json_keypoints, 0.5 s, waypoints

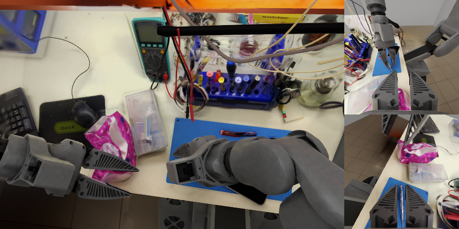R 448 157 51, -2 48 -88, 94 31 14, 26. L 390 257 151, -12 -68 -72, -98 18 0, 44. Camera 434 102 660, 22 14 -97, 12 -99 -12
{"right": {"points": [450.4, 99.5, 156.0, 425.8, 149.7, 47.3, 469.2, 163.9, 53.8]}, "left": {"points": [404.9, 338.7, 237.7, 358.7, 262.6, 151.1, 421.9, 251.2, 151.2]}}

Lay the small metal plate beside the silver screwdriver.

{"right": {"points": [442.7, 28.6, 173.5, 440.7, 98.6, 73.3, 486.7, 93.5, 79.7]}, "left": {"points": [405.2, 337.9, 238.4, 358.6, 262.9, 151.0, 422.2, 250.8, 151.4]}}
